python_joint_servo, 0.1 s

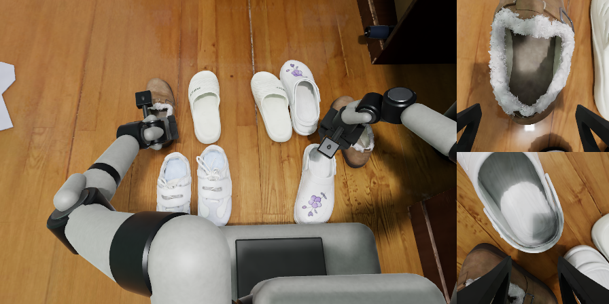R joints -37 43 -54 -82 -37 -27 -66, 424 -179 137, -11 10 -99, 60 80 1, 44. L joints -29 43 -48 -68 77 23 15, 498 318 90, 50 1 -86, 14 -99 7, 89. Camera 50 128 988, 38 -2 -92, -3 -100 1
right.servo_j([-0.653, 0.753, -0.935, -1.423, -0.645, -0.479, -1.154])
right.gripper.move(0.044)
left.servo_j([-0.501, 0.747, -0.836, -1.186, 1.349, 0.393, 0.258])
left.gripper.move(0.089)

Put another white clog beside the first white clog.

right.servo_j([-0.613, 0.744, -0.904, -1.460, -0.556, -0.218, -1.113])
left.gripper.move(0.090)
